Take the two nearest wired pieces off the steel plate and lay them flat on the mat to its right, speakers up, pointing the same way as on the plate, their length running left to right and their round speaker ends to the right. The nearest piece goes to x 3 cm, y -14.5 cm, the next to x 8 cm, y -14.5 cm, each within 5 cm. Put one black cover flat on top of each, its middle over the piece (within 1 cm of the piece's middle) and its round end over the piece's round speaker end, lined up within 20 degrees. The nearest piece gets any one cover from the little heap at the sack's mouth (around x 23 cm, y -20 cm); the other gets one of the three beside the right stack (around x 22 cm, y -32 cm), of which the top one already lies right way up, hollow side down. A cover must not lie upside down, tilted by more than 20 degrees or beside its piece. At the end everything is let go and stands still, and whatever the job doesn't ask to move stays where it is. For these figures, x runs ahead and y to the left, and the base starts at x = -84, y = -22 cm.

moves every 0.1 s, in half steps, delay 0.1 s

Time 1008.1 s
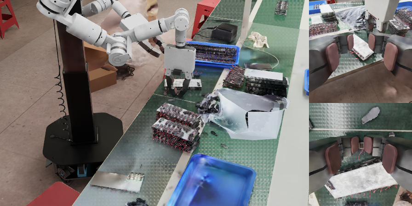C534 R529781687499600498407500537021e454699676 L508739730566546441432504426047e379726843 E500528

hold
hold
hold
hold
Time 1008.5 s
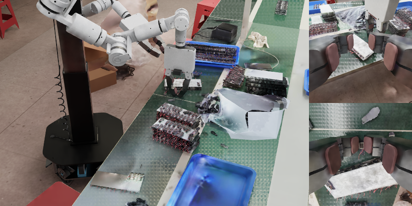C534 R529781687499600498407500537021e454699676 L508739730566546441432504426047e379726843 E500528

hold
hold
hold
hold
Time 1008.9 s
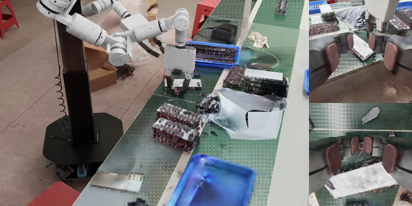C534 R529781687499600498407500537021e454699676 L508739730566546441432504426048e379726843 E500528

hold
hold
hold
hold
